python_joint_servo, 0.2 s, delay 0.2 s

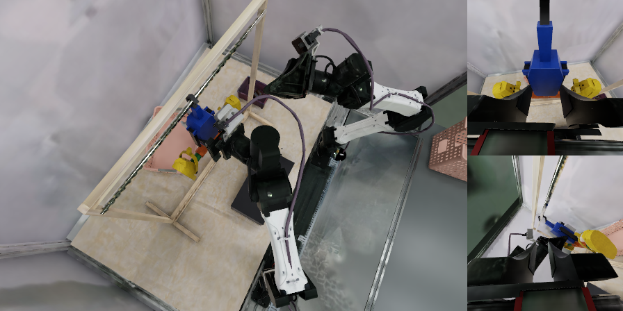R joints 25 55 69 6 -3 67, 277 -131 516, 83 44 34, 47 -22 -86, 28. L joints -50 99 118 -32 -38 -8, 377 15 429, 97 -18 -16, -19 -98 0, 62. Camera 206 209 1007, 14 -27 -95, -89 -46 0
right.servo_j([0.429, 0.967, 1.209, 0.100, -0.052, 1.166])
right.gripper.move(0.028)
left.servo_j([-0.865, 1.726, 2.063, -0.561, -0.671, -0.132])
left.gripper.move(0.062)

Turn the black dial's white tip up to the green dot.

left.servo_j([-0.864, 1.738, 2.073, -0.611, -0.668, -0.136])
left.gripper.move(0.087)
